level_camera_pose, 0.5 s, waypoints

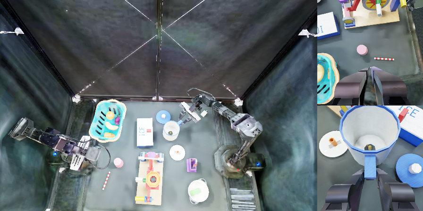R 164 1132 446, -50 76 -41, -63 0 78, 17. L -289 943 183, 38 92 -8, -20 0 -98, 0. Camera 1247, 2 90 44, 100 -2 0
R541783362450576459437500578017 L428736296538592492480500402000

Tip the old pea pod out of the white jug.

R541788362449576459437499578000
